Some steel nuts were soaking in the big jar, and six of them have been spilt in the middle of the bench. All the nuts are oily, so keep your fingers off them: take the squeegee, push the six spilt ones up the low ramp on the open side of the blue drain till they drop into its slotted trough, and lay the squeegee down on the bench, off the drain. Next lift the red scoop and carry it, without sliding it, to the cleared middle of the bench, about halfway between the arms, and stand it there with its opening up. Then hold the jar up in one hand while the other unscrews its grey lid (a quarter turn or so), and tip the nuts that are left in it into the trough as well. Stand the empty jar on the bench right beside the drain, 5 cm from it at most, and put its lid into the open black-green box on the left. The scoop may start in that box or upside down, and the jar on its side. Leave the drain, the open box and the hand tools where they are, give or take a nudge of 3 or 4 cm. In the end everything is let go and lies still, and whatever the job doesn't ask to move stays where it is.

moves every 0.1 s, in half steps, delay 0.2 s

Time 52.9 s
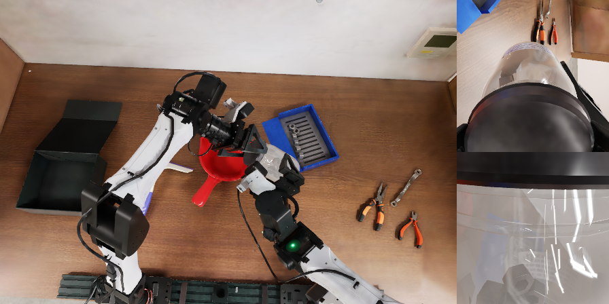C568 R533678316509532594560423520080 L519668320578558478559419494076

R501510498 L503492497372414529490
R501510498 L503490497372414529490
R501510498 L503490497406438520490
R498510499 L503490497441462510490
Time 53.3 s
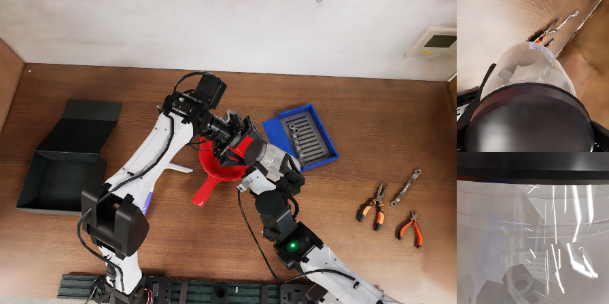C568 R533678316510531594560423519080 L518669319578558477557447562076

R496510499 L492490506467482501490
R496510499 L480488517479492497490
R496510499 L484486515487496494490
R501508498 L487482518492500491490
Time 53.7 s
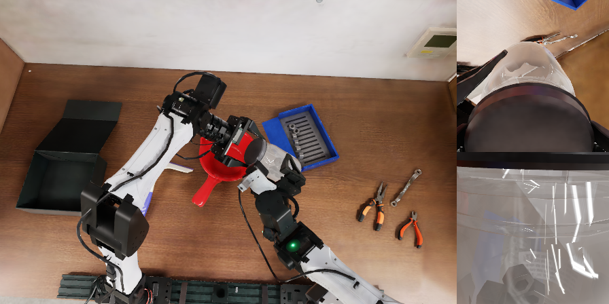C568 R533678316509532594560423520080 L516668319578558476549468581076

L484496515494502495490
R503496500 L483502517494502498490
R503496500 L481516518493502499490
R503496500 L480518520493502499490
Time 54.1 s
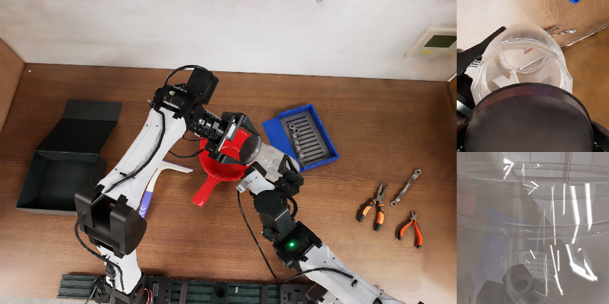C568 R533680316509533594559422522080 L514662319580555475548468582076

R503496500 L478516526493502499490
R503494500 L484516528
R503494500 L492520528
R500494500 L499526520
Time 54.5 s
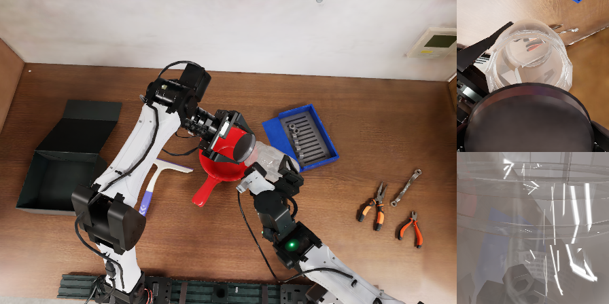C568 R533680316509534594559422522080 L510660319579555474548469582076

R500494500 L500528518493500499490
R500494500 L500530518493500499490
R500496500 L500530518493498499490
L500526516493498499490
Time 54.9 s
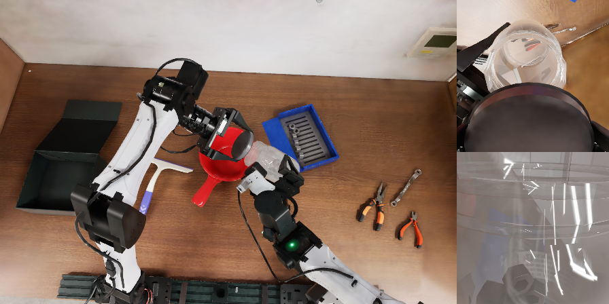C568 R533679316509533594559422522080 L510660320580555474549468581076

L499516507
L499508504
L500506503
L502504501
